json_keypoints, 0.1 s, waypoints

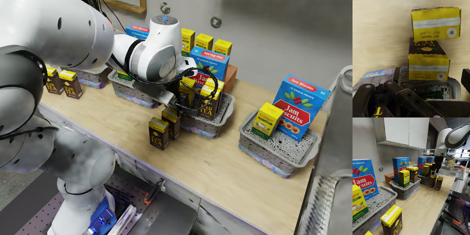R 373 -63 150, 7 -1 -100, 10 99 0, 85. Camera -161 -398 790, 59 34 -73, 52 -85 2
{"arm": {"points": [365.0, -62.3, 269.7, 368.1, -115.2, 149.9, 378.6, -10.9, 150.0]}}

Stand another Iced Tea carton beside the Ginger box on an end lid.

{"arm": {"points": [366.0, -62.1, 229.8, 368.4, -115.5, 110.1, 377.7, -10.3, 109.9]}}
